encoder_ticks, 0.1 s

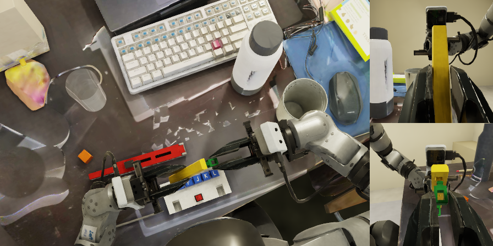R joints -10 -64 22 -21 59 -11 59, 180 -55 212, 0 100 -1, 100 0 -2, 13. L joints -13 43 -39 -1 -56 -32 -61, 180 8 183, 1 -92 40, -100 0 2, 18. Camera 108 26 984, 19 -6 -98, -30 -95 0
1936,1319,2303,1811,2716,1927,2716,13,1897,2540,1603,2032,1413,1681,1351,18

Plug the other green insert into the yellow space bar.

1941,1317,2301,1801,2715,1927,2705,0,1897,2540,1603,2032,1413,1681,1351,3
